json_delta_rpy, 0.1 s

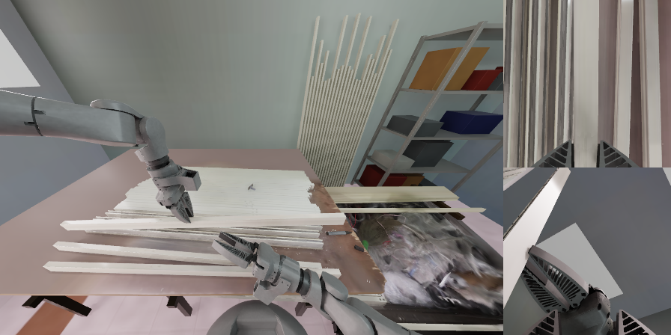R 294 120 233, 32 91 26, -83 14 54, 43. L 400 265 204, 0 -10 -99, -100 5 0, 17. Base. Camera 52 26 652, 84 0 -54, 0 -100 0

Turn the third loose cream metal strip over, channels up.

{"right": {"position": {"x": -0.7, "y": 1.4, "z": 0.2}, "rotation": {"roll": -0.2, "pitch": -1.5, "yaw": 0.5}, "grip": 0.37}, "left": {"position": {"x": 1.1, "y": -4.9, "z": 5.6}, "rotation": {"roll": -0.2, "pitch": -0.1, "yaw": -0.2}, "grip": 0.00}}
